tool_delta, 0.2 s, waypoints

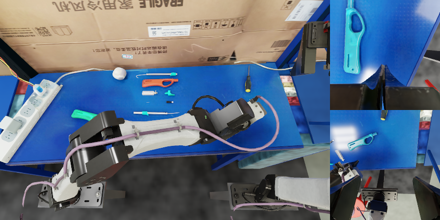R 348 382 271, 0 88 48, 100 0 -1, 87. L 211 640 213, 62 71 32, 43 2 -90, 0. Camera 702, -1 91 41, 100 1 0

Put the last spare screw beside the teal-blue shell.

R500500500 L514514498495503504500
